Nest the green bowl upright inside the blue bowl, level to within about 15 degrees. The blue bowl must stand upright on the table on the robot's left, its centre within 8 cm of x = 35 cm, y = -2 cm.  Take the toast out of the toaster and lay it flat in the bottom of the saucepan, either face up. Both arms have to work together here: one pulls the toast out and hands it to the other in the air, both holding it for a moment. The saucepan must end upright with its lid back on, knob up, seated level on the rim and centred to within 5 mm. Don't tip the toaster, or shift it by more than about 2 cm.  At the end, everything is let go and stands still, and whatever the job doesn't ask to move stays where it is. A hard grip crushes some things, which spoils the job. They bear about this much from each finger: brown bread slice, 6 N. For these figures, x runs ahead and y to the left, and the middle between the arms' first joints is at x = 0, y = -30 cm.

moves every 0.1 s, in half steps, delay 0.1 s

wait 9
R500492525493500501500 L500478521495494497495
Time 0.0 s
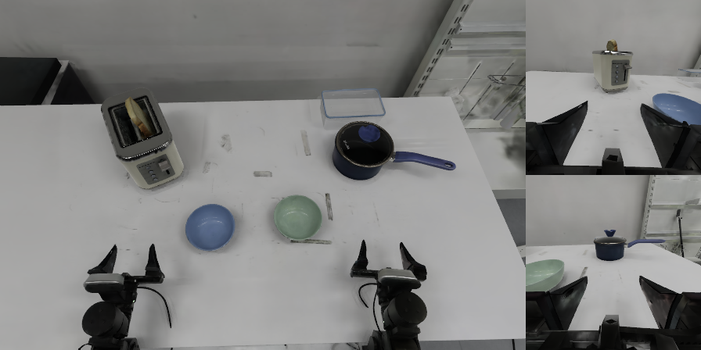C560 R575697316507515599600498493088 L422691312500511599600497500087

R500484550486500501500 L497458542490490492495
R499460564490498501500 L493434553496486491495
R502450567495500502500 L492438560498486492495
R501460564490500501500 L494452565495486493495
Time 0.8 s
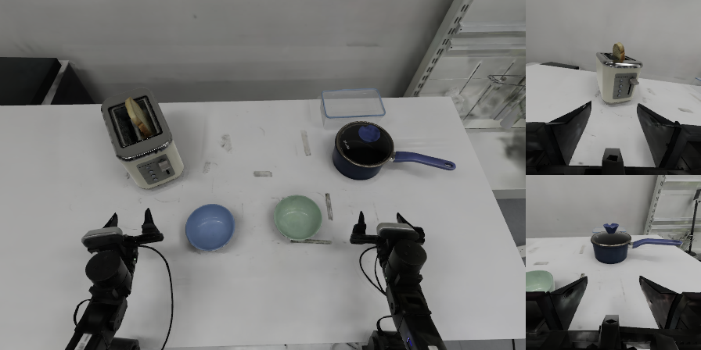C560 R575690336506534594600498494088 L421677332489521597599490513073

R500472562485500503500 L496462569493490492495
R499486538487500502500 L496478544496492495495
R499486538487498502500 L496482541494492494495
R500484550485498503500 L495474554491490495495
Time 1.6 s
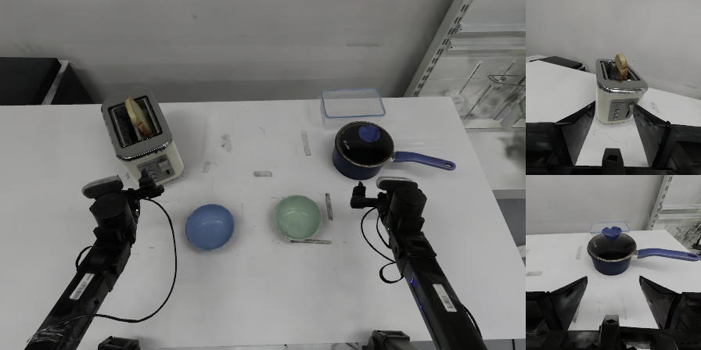C560 R575684354505551586600498496088 L421665353482530594596485524060

R498478561483498502500 L495466566490488492495
R498488537487500502500 L495484538491490495495
R499492536486500501500 L495486538491492495495
R498488549483500502500 L495478554489490494495
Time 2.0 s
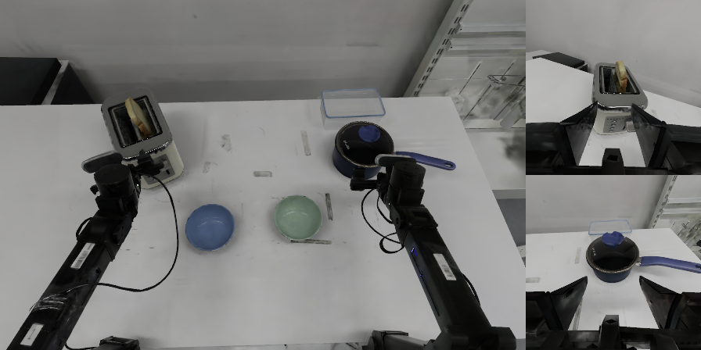C560 R575681362504557582600498496088 L420661361478535591594483529054

R497482555483498502500 L496474562489490494495
R497492535486498501500 L494488540492492498500
R497496526487500502500 L496494532492492498500
R498496529487500502500 L495492534492492498500
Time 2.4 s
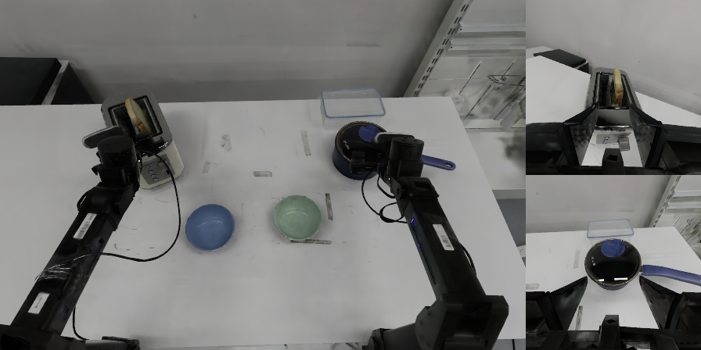C560 R576678371504565576600498497088 L420655372475539589592482534050

R498494529490500501500 L493492533495494497500
R496498523492500502500 L494498527495494497500
R497498519492498502500 L496500523495496497500
R496498516494498503500 L495500518494496499500
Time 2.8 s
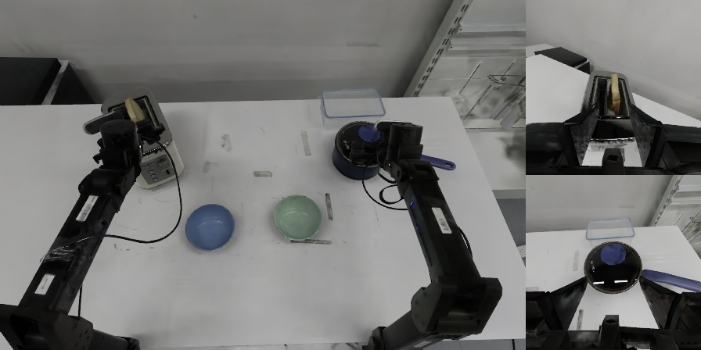C560 R576677376503568573600499497088 L421653376474542587591481536050

R497500514495500502500 L496500516496496500500
R499500513495500502500 L496500516496496500500
R499500513 L496502516496496500500
R499498513495500502500 L496502516496496500500
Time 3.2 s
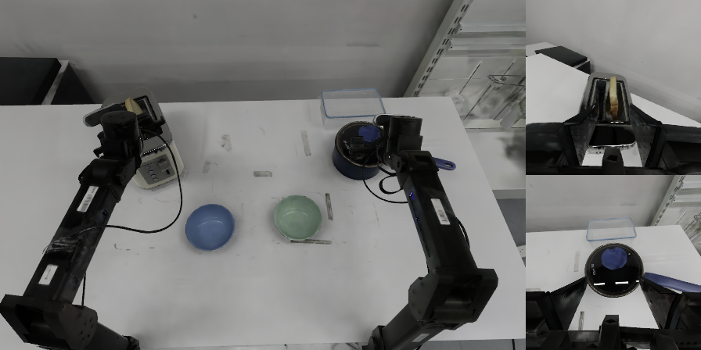C560 R575676377503569572600499497088 L421652379473543586591481537050

R500500509 L496504511
R498502504 L494506506
R499504502 L495508504
R500502504 L495506504
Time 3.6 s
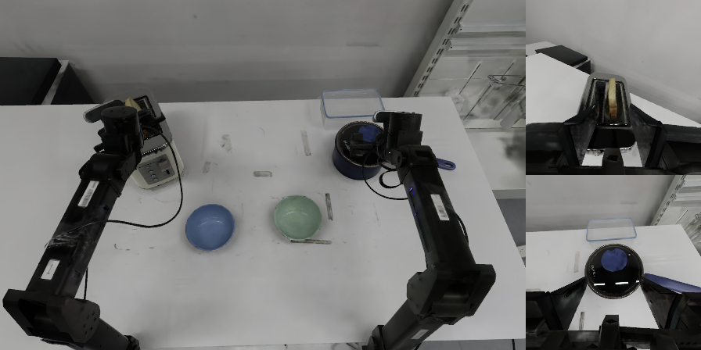C560 R575676378503571571600499497088 L421652380473544586591481538050

R498502504 L495506504
R498502504 L495506504
L496506503
hold
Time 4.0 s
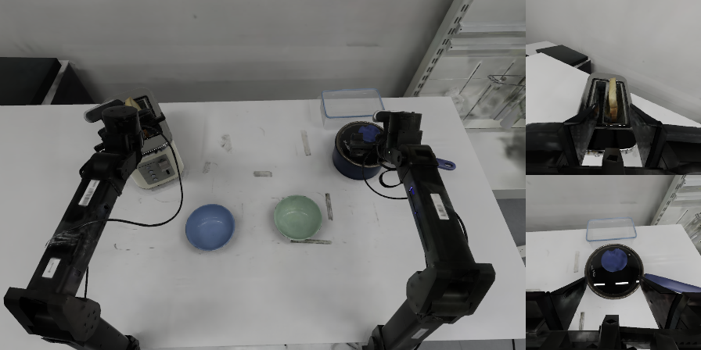C560 R575676379502571571600499497088 L420652380472544585590482539050

hold
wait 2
R502518522 L492518523501496498495
R502534542 L486534542502494496495
R501534539 L485536540502496496495
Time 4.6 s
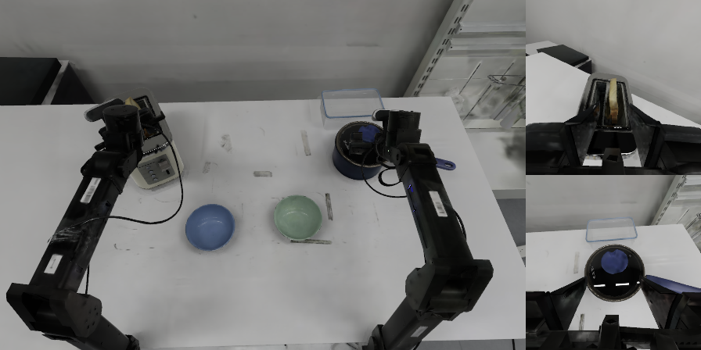C560 R575681383502572570600500497088 L418657385470545584589481541045

R502526533 L488524534501498498495
R503516531 L492512535504500497495
R504518530 L495516534503502499495
R503514520 L496512523
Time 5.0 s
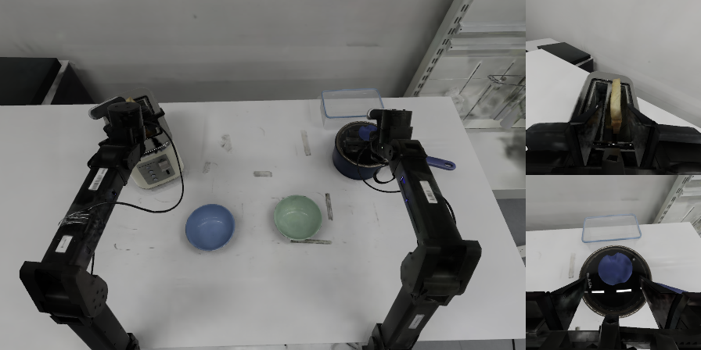C560 R575686388502572570600500497088 L415661390469545584588481543039

R502510517 L498506520
R502508517 L498502520
R503510515 L499506518
R503508515 L500508516
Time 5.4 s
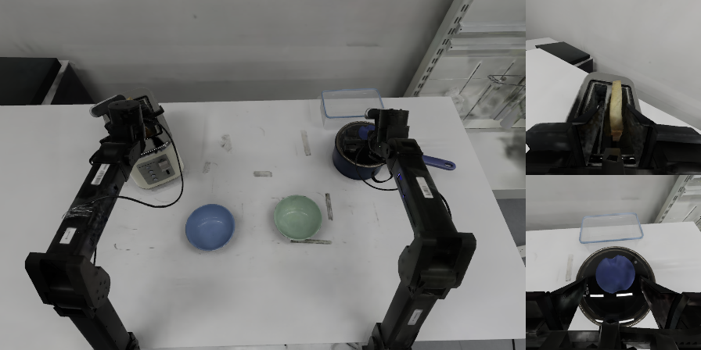C560 R576688390502572570600500497088 L414662393469544584588480543038

R503506515 L500506516
R504508514 L500506516
R503508511 L501504514
R502504508503500499460 L503504511500502500495
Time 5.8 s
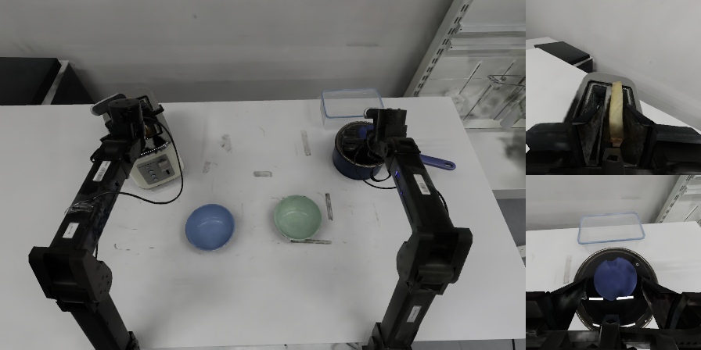C560 R576689392502571570600500497081 L414663396469544584588480543037

R502500505503500499460 L504500505501502498495
R503498504501500498460 L504500502500502500495
R502500501500500500475 L504502502500502500495
R500502500500500500477 L504500502500502500495
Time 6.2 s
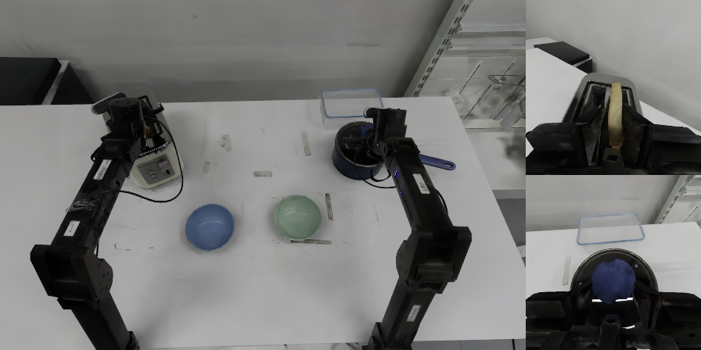C560 R576689393502571570600500497054 L414663396469544584588480543030

R500502500500500500477 L504500502500502500495
R502500501501500498477 L504502500500502500495
L504502500500502500495
L502502501500502500495
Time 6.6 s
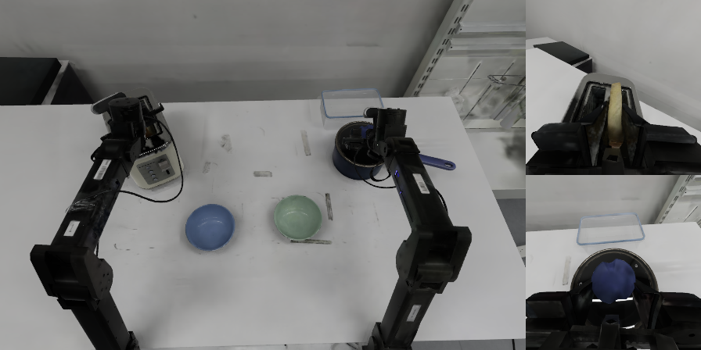C560 R576689393502571570600500497054 L414663396469544584588480543024

L502502501500502500495
L502502501500502500495
L500502500500500500495
L500500500500500500495
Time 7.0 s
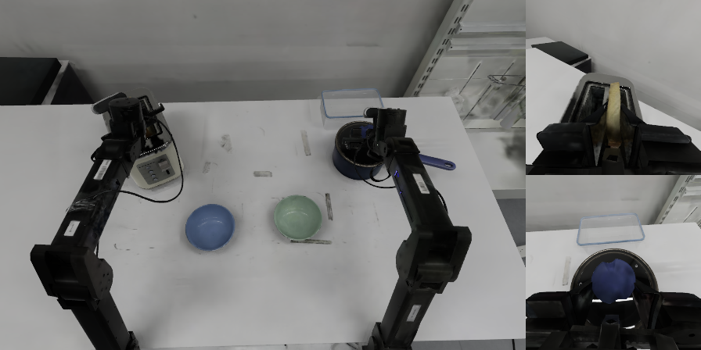C560 R576689393502571571600500497054 L414664396470544585589480542017

L500500500500500500495
L498500499500500500495
hold
hold
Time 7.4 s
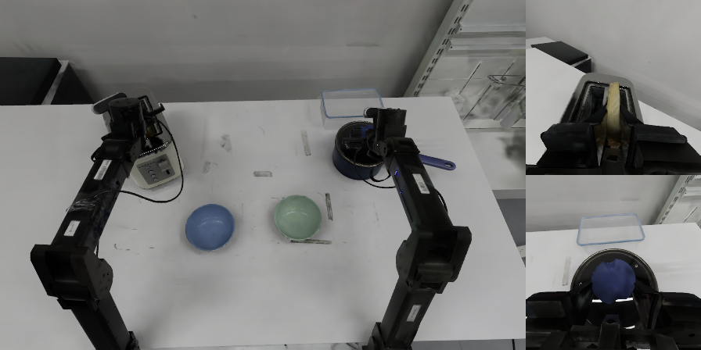C560 R576689393502571571600500497054 L414664396470544585589479542014

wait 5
R499472486 L495478497
R497442473 L491456495
R494442449 L488440493
R492450436 L488440493
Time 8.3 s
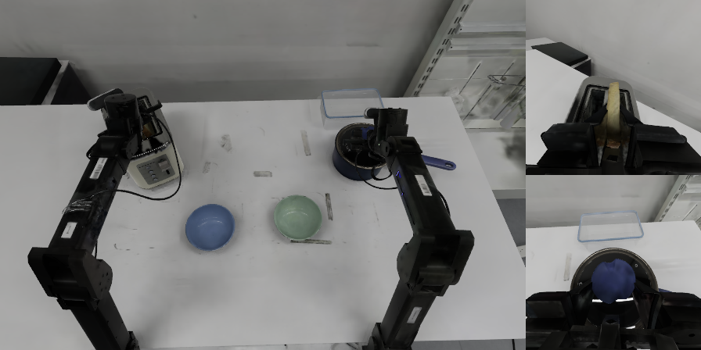C560 R575684385503573568600498498054 L413655395470543585589479542014

R492464432505500503490 L490446492502498501500
R491474433505500503490 L493448492
R491472433508500502490 L493444492
R490470435510500503490 L490440490502500501500
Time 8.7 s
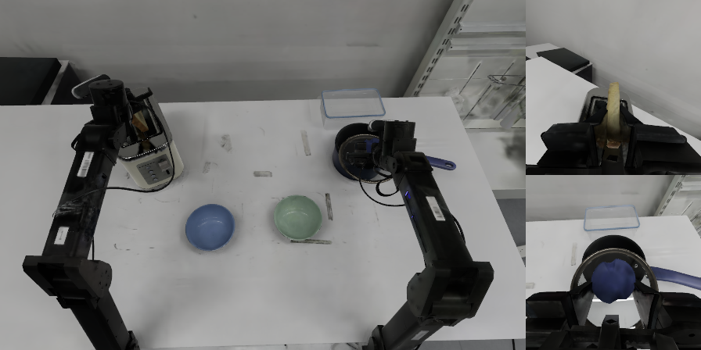C560 R574683372503574567600498498054 L411645394469542585588479542014

R493472467510502503490 L494466494
R494474465510502503490 L504486493498506492500
R494480449508502502490 L512494491495512481500
R494478433507500504490 L512486486496514475500
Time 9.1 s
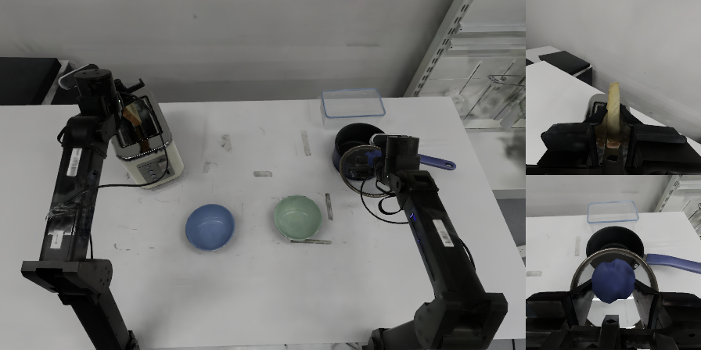C560 R573682361503573568600498498054 L410639392474544586589476539014

R496478461508500502490 L509490491498508483500
R497496464507500504490 L520504488496510482500
R497512452507502504490 L529510481495512477500
R497514443507500504490 L537508475497516473500
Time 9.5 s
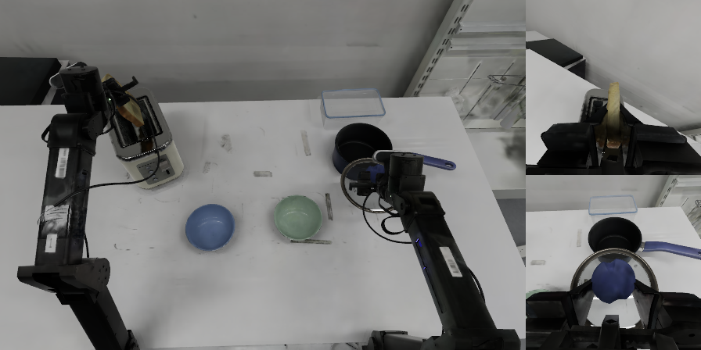C560 R573685348503574567600498498054 L414639389487549586587464533014

R497520460510500503490 L537504470498514474500
R499534472510500503490 L542506470498514474500
R499544477510500503490 L543506471499514472500
R500546484511500501490 L546504471499514472500
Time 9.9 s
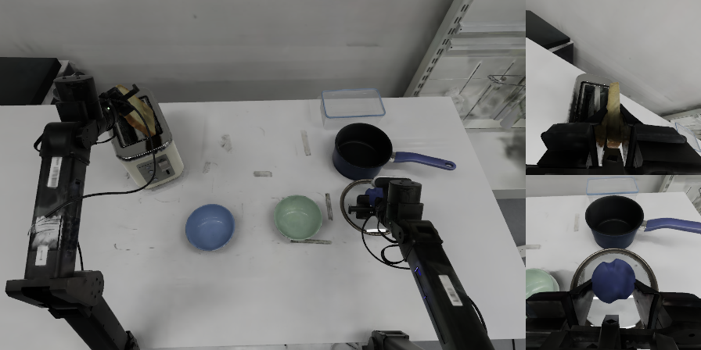C560 R573697339503575567600498498054 L420641382503553585583452527014

R498544495512500502490 L548504472499514472500
R500546500512500502490 L550504471499514472500
R501518507512500502490 L535500483501510482500
R497500514512500502490 L542498478498512478500
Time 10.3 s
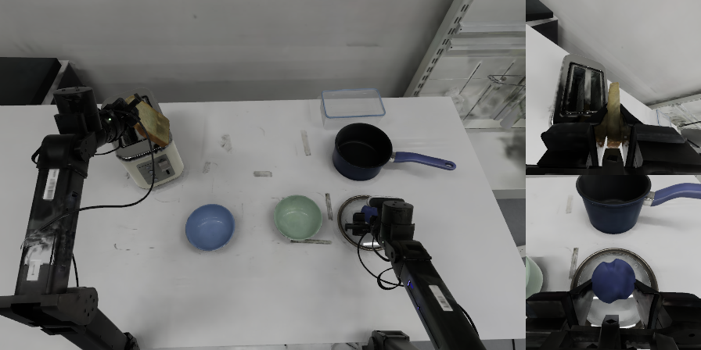C560 R574707336503574567600498498054 L426643377516553583577441523014

R497496519512500502490 L559502468498516471500
R497496514510500503490 L549500474497514476500
R498500512507500504490 L551494478499514472500
R498504512510500503490 L558496473498516467500
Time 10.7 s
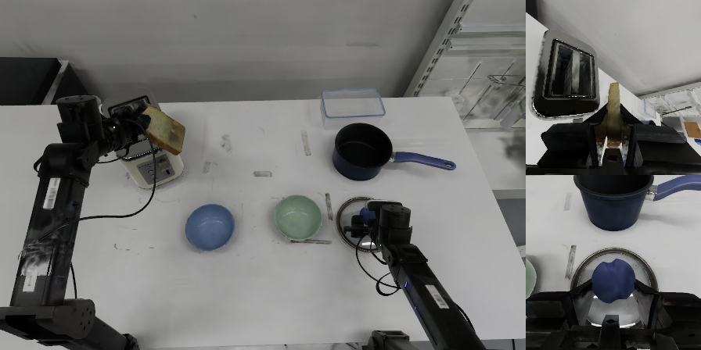C560 R573709337503572569600498498054 L435644372532552580568429519014

R499502511507500504490 L570492468496520461500
R499498506 L574486470497522460500
L572484473497522460500
L569482474496522461500
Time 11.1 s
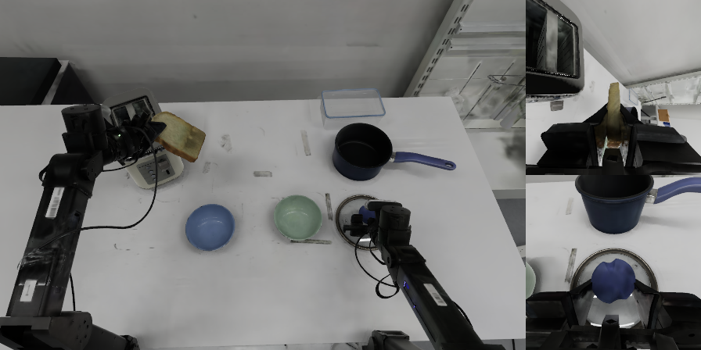C560 R573710338502571571600499498054 L447644366553544572552415514014

L568478476496522461500
L566474475497522460500
L566474475497522460500
L566474475497522460500
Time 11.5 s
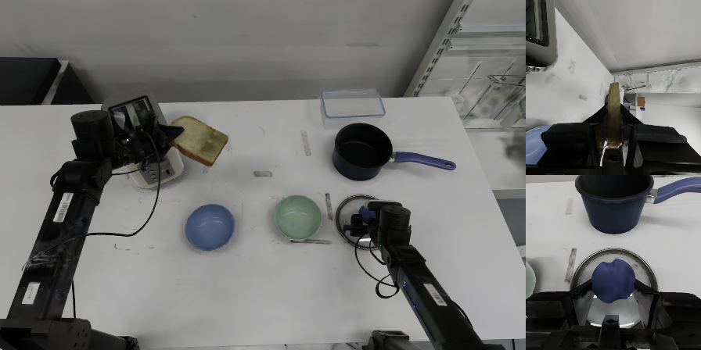C560 R573710338502571571600499498054 L458642362571532563531406512014

L567474473496524461500
L566474472496524461500
L566476468497522460500
L567480466497522460500
